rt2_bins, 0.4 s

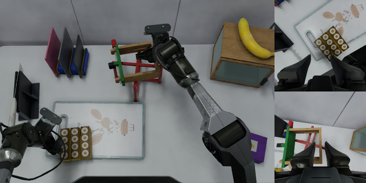R 506 -41 214, 54 10 -84, 18 -98 -1, 27. L 222 309 107, 19 -8 -98, -53 -84 -3, 60. Camera 5 4 999, 41 2 -91, 2 -100 -2

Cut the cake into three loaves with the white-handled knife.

0 128 128 128 128 128 128 183 110 124 121 129 131 119 101
